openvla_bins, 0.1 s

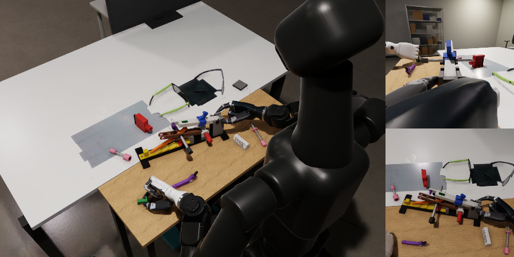R 99 -40 1355, -92 28 -28, -40 -67 62, 36, tips -31 82 170, -33 139 178, -33 99 117, -52 101 114, -69 103 109. L -161 240 1196, -85 44 31, -14 -74 66, 12, tips -7 93 172, -7 130 182, 6 98 122, 25 101 123, 44 103 122. Camera 1054, 0 -68 -74

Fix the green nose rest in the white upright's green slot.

128 128 128 128 128 128 0 128 128 128 128 128 128 128 128 128 128 128 128 128 128 128 128 118 117 127 128 127 0 128 128 128 128 128 128 128 128 128 128 128 128 128 128 128
